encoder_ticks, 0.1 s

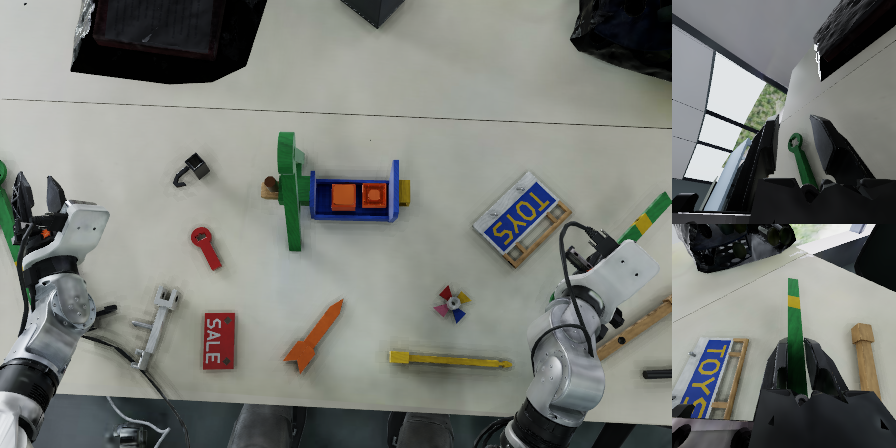R joints -21 -10 -24 -18 28 58 -38, 328 -316 44, 66 -55 -52, -64 -77 0, 16. L joints -21 80 -49 16 -39 -5 39, 344 401 97, 91 41 -9, 17 -55 -82, 32. Camera 145 19 834, 24 2 -97, 10 -100 0
1814,1931,1770,1847,2365,2706,1611,16,1805,2954,1487,2228,1604,1985,2493,32

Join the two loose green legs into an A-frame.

1814,1931,1770,1847,2365,2706,1611,0,1846,2935,1541,2286,1434,1957,2443,34
